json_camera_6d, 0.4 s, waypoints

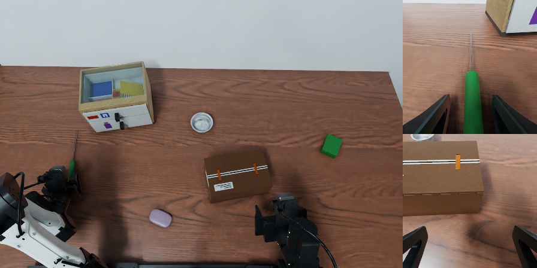R 204 209 763, -9 -45 89, 99 -13 3, 91. L -444 134 905, -7 -66 75, 100 -7 3, 45. Camera 879, -1 -46 -89
{"right": {"position": [0.204, 0.209, 0.763], "rotation": [-0.103, -0.882, -0.460, 0.991, -0.133, 0.032], "gripper": 0.091}, "left": {"position": [-0.444, 0.134, 0.905], "rotation": [-0.030, -0.750, -0.661, 0.997, -0.069, 0.032], "gripper": 0.045}}

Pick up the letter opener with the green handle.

{"right": {"position": [0.204, 0.209, 0.763], "rotation": [-0.103, -0.882, -0.460, 0.991, -0.133, 0.033], "gripper": 0.091}, "left": {"position": [-0.445, 0.137, 0.911], "rotation": [-0.053, -0.757, -0.651, 0.995, -0.092, 0.026], "gripper": 0.044}}
